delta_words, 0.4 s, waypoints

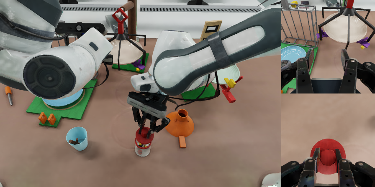R 33 574 309, -19 91 -37, -87 1 49, 26. L -141 387 484, -3 55 83, 100 0 4, 50. Camera 728, 2 76 65, 100 -3 0

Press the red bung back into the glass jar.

R left 1 down 11 away 3 ccw 1 tipleft 1 close 25 L right 0 close 1
